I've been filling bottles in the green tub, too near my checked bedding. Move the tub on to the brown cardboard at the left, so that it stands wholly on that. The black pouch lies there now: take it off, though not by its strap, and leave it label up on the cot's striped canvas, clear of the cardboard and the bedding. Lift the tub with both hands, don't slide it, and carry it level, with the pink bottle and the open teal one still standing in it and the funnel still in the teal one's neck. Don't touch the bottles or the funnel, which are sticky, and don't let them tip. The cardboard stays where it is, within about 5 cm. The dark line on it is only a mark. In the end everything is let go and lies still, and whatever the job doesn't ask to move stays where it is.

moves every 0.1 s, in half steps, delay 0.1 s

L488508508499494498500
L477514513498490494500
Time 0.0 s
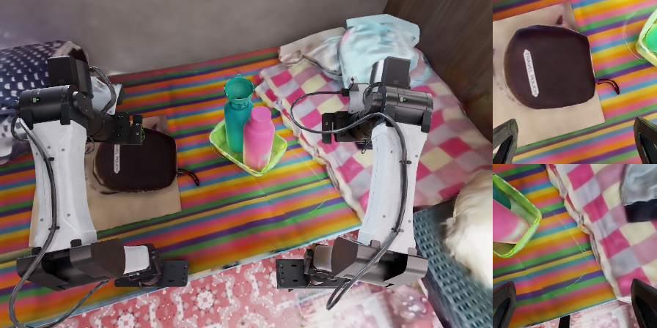C560 R565636352499589546600500503098 L429639350499589545600500502098

L458528527499480490500
L445538538500472485500
L448540535497472482500
L449544532496470480500
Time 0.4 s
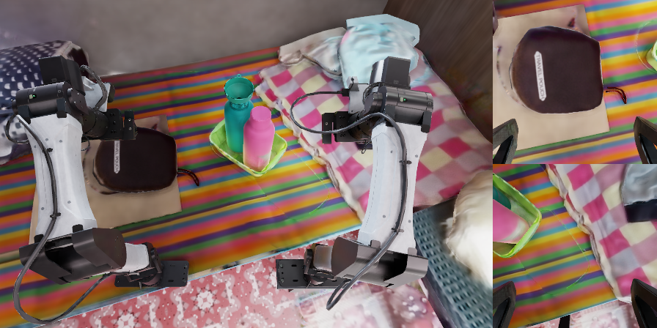C560 R565636352499589546600500503098 L420644355496590544599497514098

L447544537498468480500
L448542535498468480500
L448546535497468478500
L445546538498466480500
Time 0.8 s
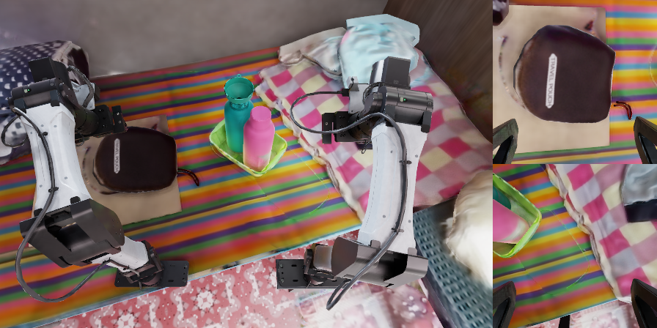C560 R565636352499589546600500503098 L410650360497591542595490530098

L448540535500466481500
L447540537500466479500
L443538538500464479500
L447532539501466483500
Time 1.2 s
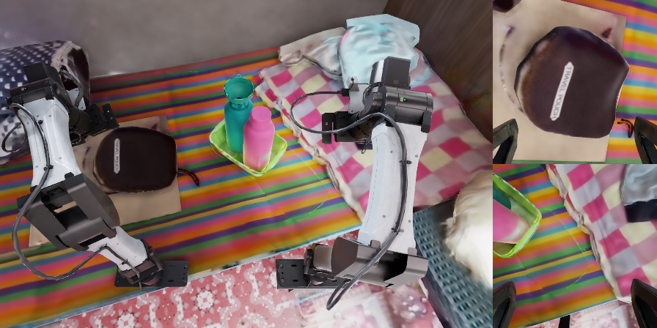C560 R565636352499589546600500503098 L401659365498593538587483546098

L446530542503464482500
L442528543503462482500
L443526540504464484500
L443534540503464482500
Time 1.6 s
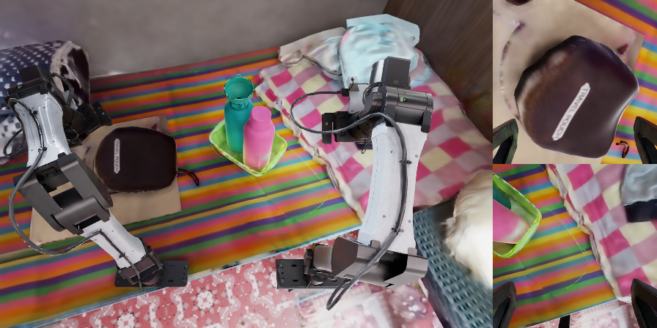C560 R565636352499589546600500503098 L392667371499594535576478561098

L443536540503462482500
L447530537504466484500
L448538535501464483500
L448540537499464484500
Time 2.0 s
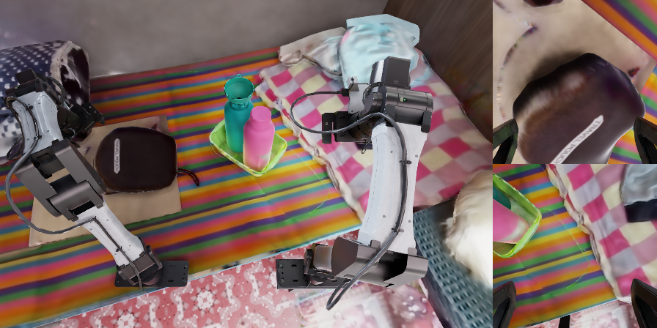C560 R565636352499589546600500503098 L384674375501594533563474573098

L452536535499466484500
L461538529499468484500
L468532520500470485500
L474528516498474488500
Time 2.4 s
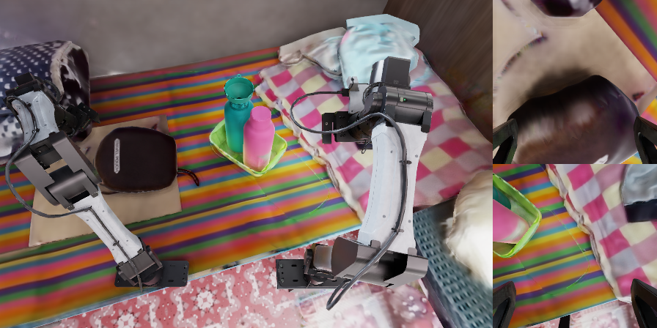C560 R565636352499589546600500503098 L378682380503595530550472582098

L476522516499478490500
L479518515499482490500
L484514509500484492500
L486512508501486491500
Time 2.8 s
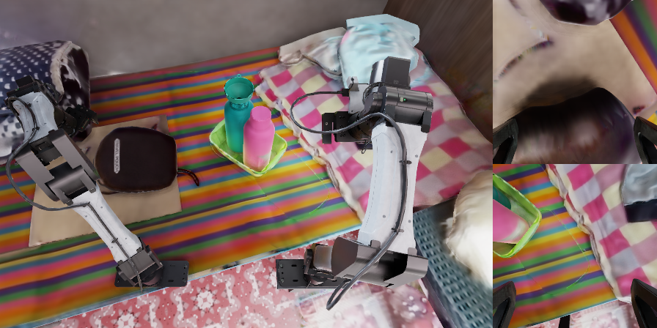C560 R565636352499589546600500503098 L375686381505596529542472586098

L486512508502486493500
L486514510500488494500
L486516510500488494500
L486512508500490494500
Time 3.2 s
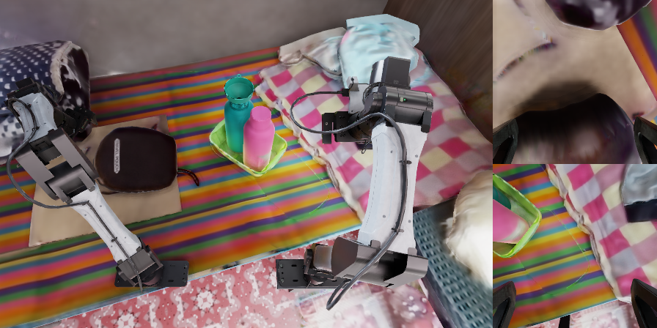C560 R565636352499589546600500503098 L374688382505596528538472588098

L489506505501490496500
L491502505501492498500
L493500504501494498500
L493500504
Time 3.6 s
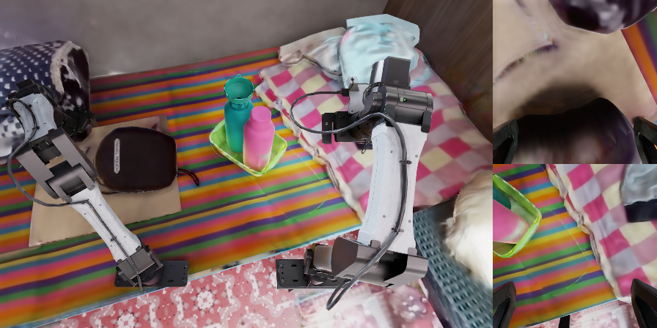C560 R565636352499589546600500503098 L373689382506596528535472589098

L493500504
L497502503
hold
hold
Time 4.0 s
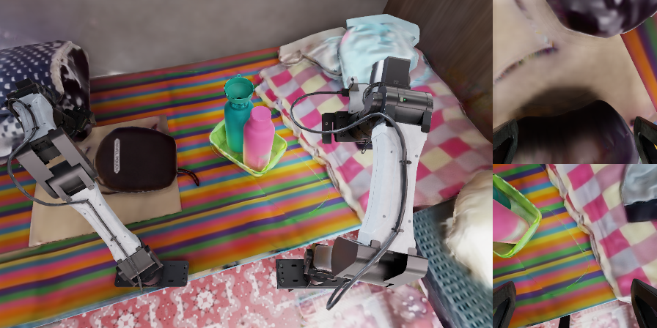C560 R565636352499589546600500503098 L373689383506596528534471590098

hold
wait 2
L501514498497500497500
L503530497492500494500
L509556495482500489500
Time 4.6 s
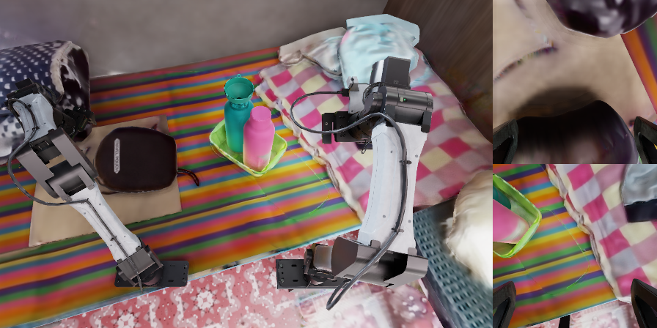C560 R565636352499589546600500503098 L373690383508596527533472590098

L513576494476500484500
L510560497482500489500
L521548494490502495500
L533536492494502500500
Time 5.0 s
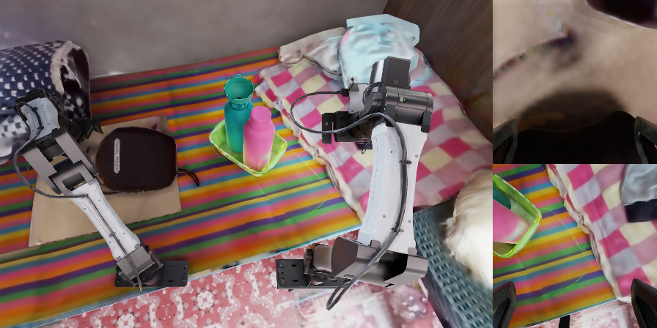C560 R565636352499589546600500503098 L374702381516597517530479593098

L554522484496504499500
L573498478496508501500
L581468477504510505500
L590460473504514507500
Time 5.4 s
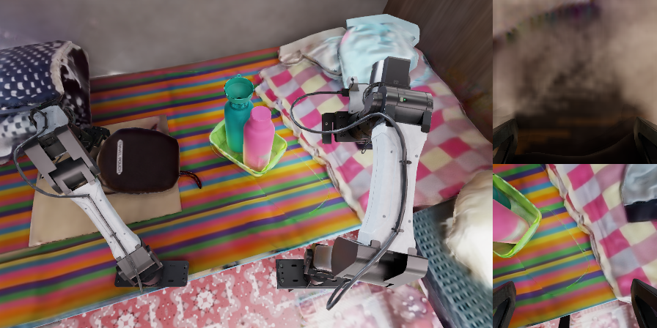C560 R565636352499589546600500503098 L382709377519597513531482593098

L576466475504512507500
L575476471504510505500
L579482465501510504500
L583484462501510502500
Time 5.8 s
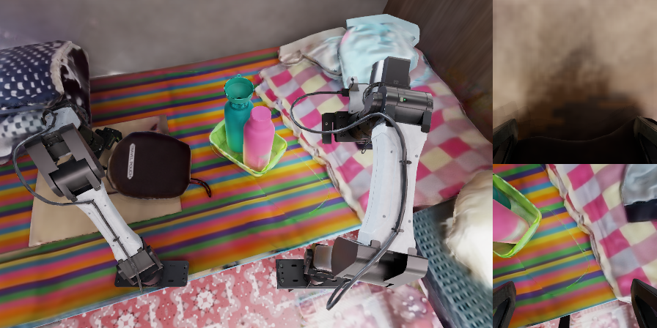C560 R565636352499589546600500503098 L394707373518597514535481592098

L587484463501510504500
L588484461501510504500
L581484458501508504500
L581486457501508504500
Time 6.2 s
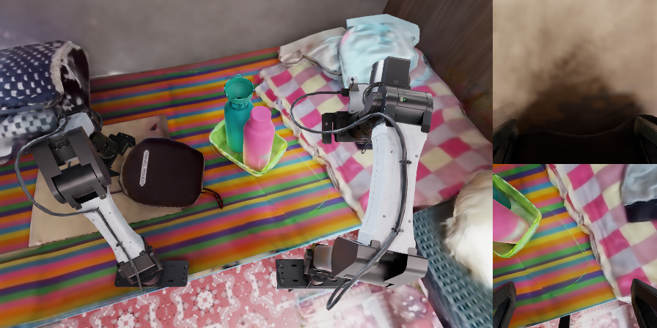C560 R565636352499589546600500503098 L407706368518597512539481590098

L580490453501506504500
L579492451501506502500
L570494454
L557494460
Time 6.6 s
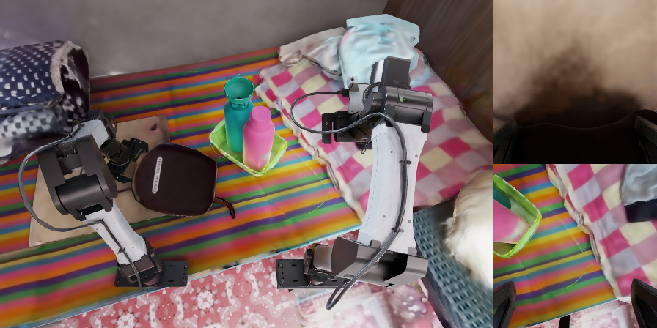C560 R565636352499589546600500503098 L417705362518597513542480589098

L550496464
L543498470
L537498472499504502500
L534500473
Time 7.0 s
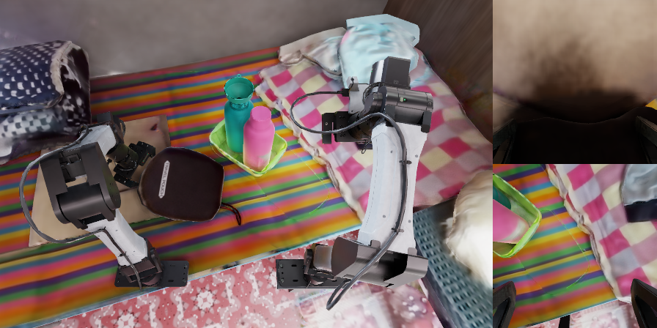C560 R565636352499589546600500503098 L423705359518597513542480589098

L532500474
L530500474
L530500474
L530502474
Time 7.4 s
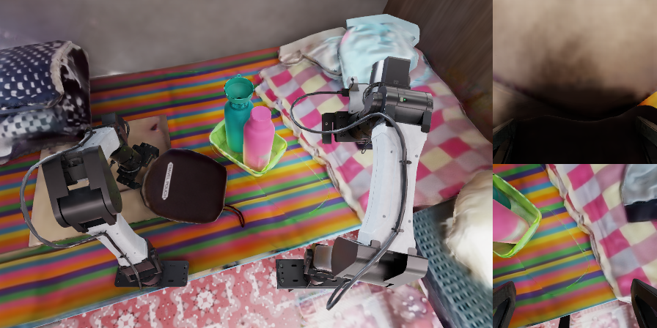C560 R565636352499589546600500503098 L425704357518598513542481589098

L524502476
L521502479
L517502480
L515502481
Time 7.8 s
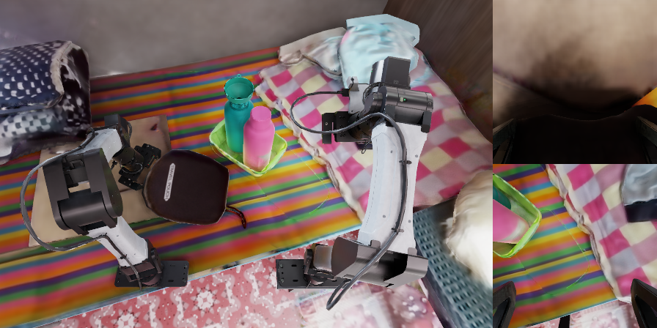C560 R565636352499589546600500503098 L427704357518598513542481589098

L516502483
L516502483501506502500
L512502486
L505504490
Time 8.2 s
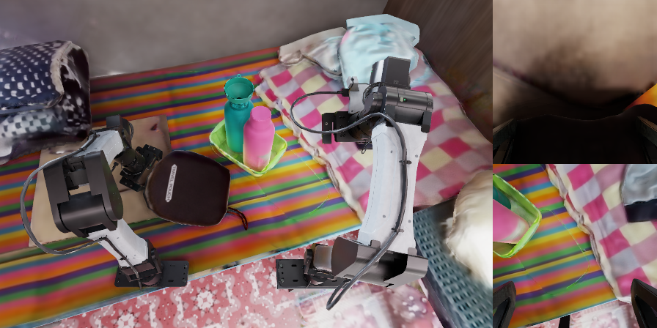C560 R565636352499589546600500503098 L428704355518598513543480588098

L500504494
L501504496
L499502496
hold
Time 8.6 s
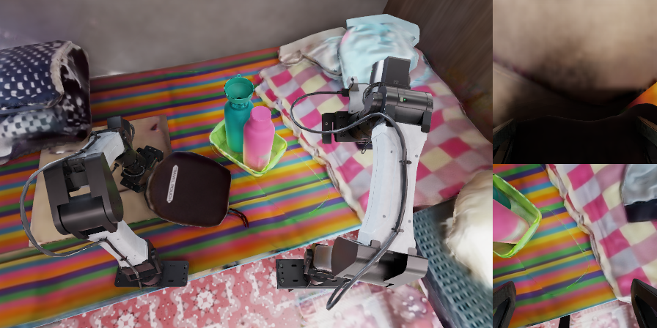C560 R565636352499589546600500503098 L429704355518598513543480588098

hold
L509502489
L519502482500498500500
L538502466500496500500
L550500458498490501500
L558500451498486501500
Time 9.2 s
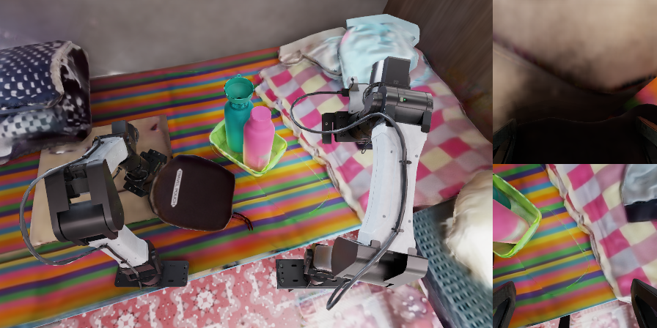C560 R565636352499589546600500503098 L434705349518598513545481587098

L561498452500482500500
L545498463500482500500
L546496467500480500500
L550496466502478499500
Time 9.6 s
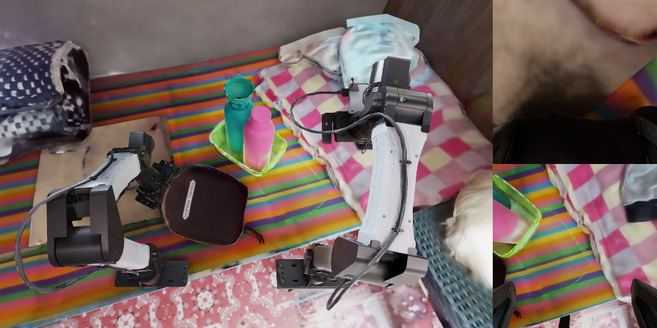C560 R565636352499589546600500503098 L444705341516598513542482589098

L546496467501480498500
L548496466499478498500
L548498471499478498500
L549498470499478496500
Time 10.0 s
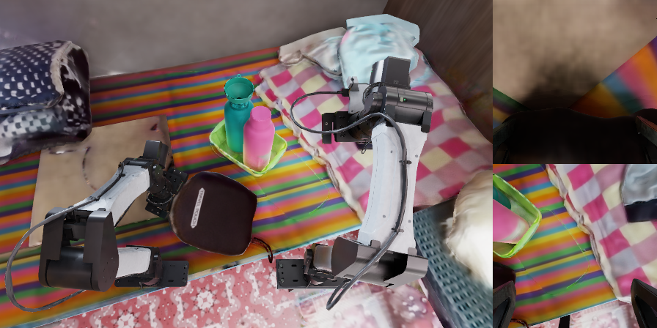C560 R565636352499589546600500503098 L453705334514598514540482590098

L530498482499480496500
L526496488501480496500
L524496490501482498500
L528496489501484496500
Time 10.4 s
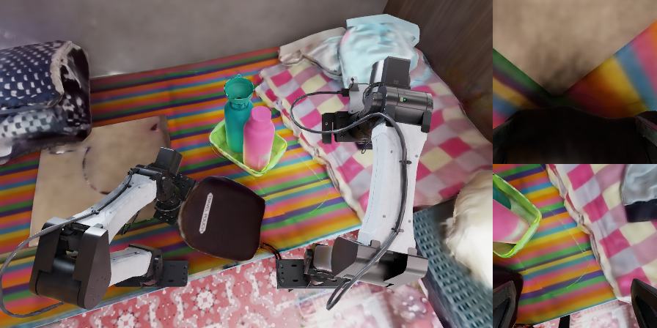C560 R565636352499589546600500503098 L458705329513598514536482592098

L525496492501484496500
L520494496501486496500
L515494500501488496500
L515496500501488496500
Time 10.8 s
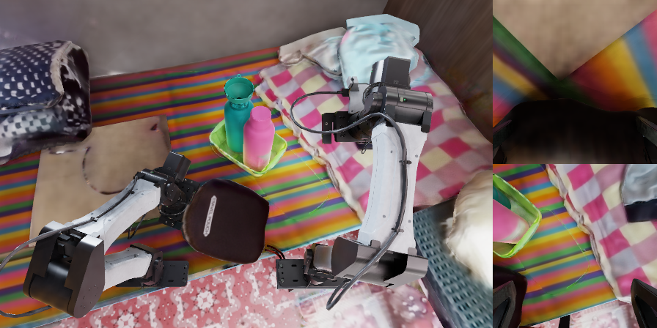C560 R565636352499589546600500503098 L461705327513598515533482593098

L516496497501490496500
L520496496499490496500
L518496497499490496500
L513496500499490496500
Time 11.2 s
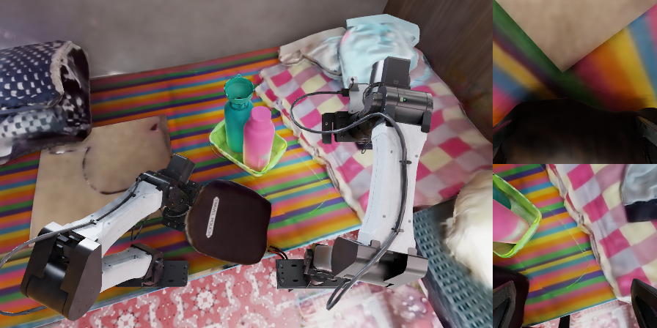C560 R565636352499589546600500503098 L463705326512598515532482593098

L507496504501490496500
L506496505501492496500
L506494505501492496500
L506494506501494496500
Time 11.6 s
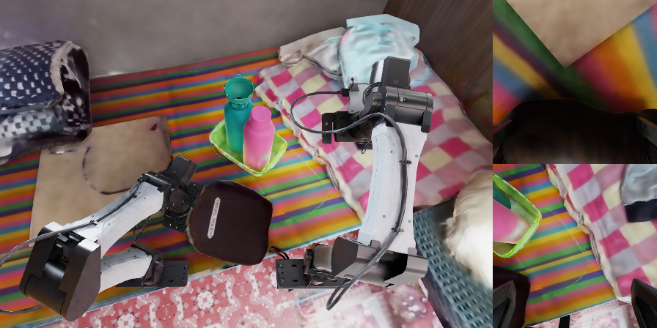C560 R565636352499589546600500503098 L463705326512598515530482594098

L506494506501494498500
L506494506
L504494507
L504494507
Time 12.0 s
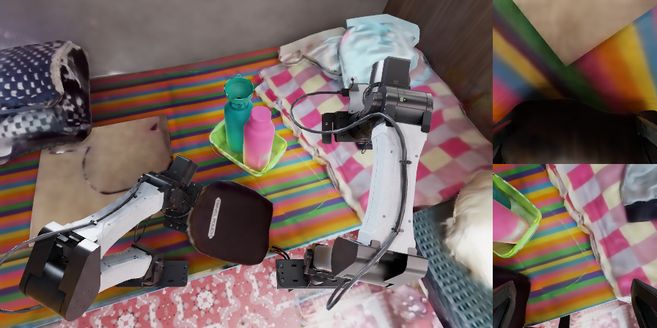C560 R565636352499589546600500503098 L463705325512598515528482594098

L504494507
L504494507
L502494508
L502494508
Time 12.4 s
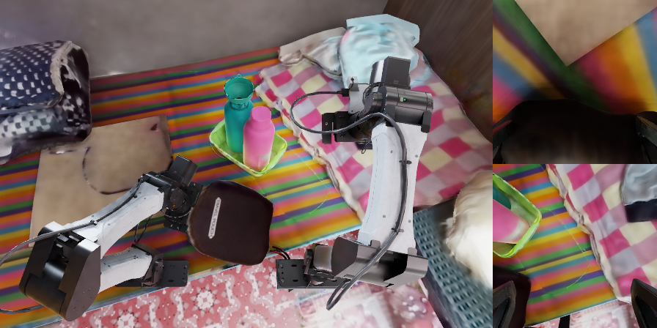C560 R565636352499589546600500503098 L463705325512598515527482595098

L502494506
L502496506
hold
hold
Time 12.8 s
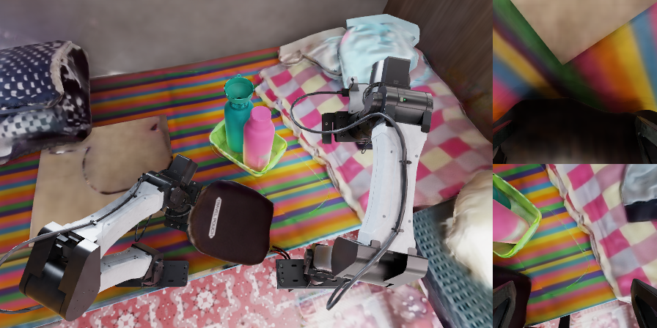C560 R565636352499589546600500503098 L464704326513598516527481594098

hold
hold
hold
R497508509501496502460 L494496500
R495516516500492506460 L486492502
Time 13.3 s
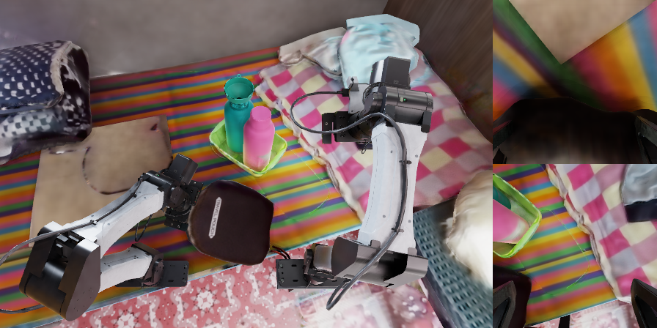C560 R565636352499589546600500503077 L464704326513598516527481594098

R486536536500482513479 L473476508502504499500
R478552553500472519500 L460464512504506499500
R480546544499474517500 L467468510506508498500
R474546544500470519500 L478456517510514497500
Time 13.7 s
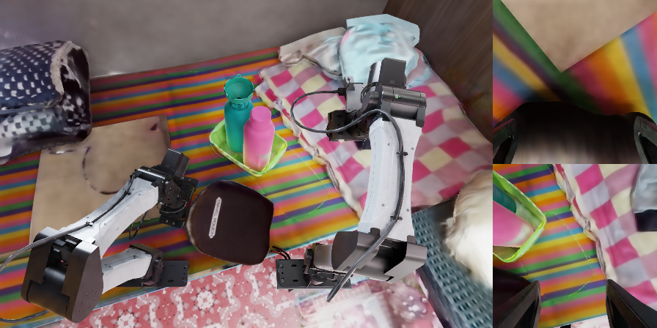C560 R563643359490589545599506511056 L459700329514598516526480594098

R471544549503468522500 L481444518511516496500
R474542546502470520500 L486446521513516496500
R472550546501468523500 L497444526517518493460
R470550551503466524500 L508446525517520493460
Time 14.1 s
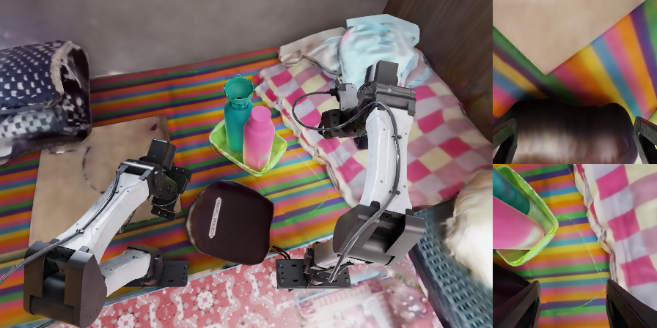C560 R560650366476587543596514524056 L458692333519596521531474592078

R472542544503470522500 L511452522515518493478
R470548545501468523500 L516460526517518493500
R470546551503468524500 L523466533517518493500
R473540548505470522500 L522474531515516493500
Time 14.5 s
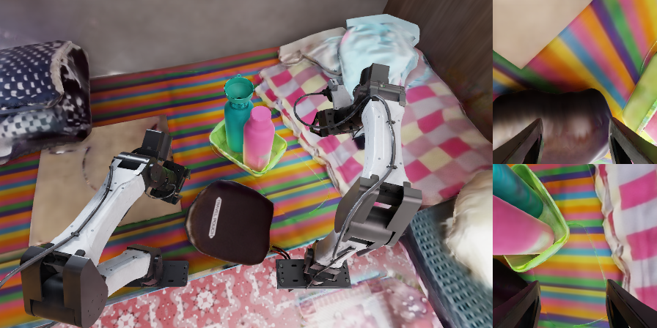C560 R557659374462585537590525537056 L461684338526593528537464586056

R472538551505470524500 L529482539515518493500
R469532557510468524500 L536488541514518492500
R471520557511472524500 L534492538513516494500
R468524558511470524500 L539496538513518494500
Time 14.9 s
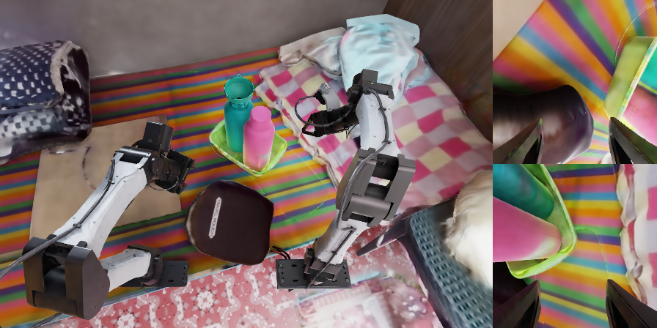C560 R553669381448581528581536546056 L466682346532588534541455579056

R464524561511468524500 L543498543515518493500
R466522559511470524500 L539500540513518494500
R460530554508470525500 L540510536511516495500
R452530554508468525500 L543514539511516495500
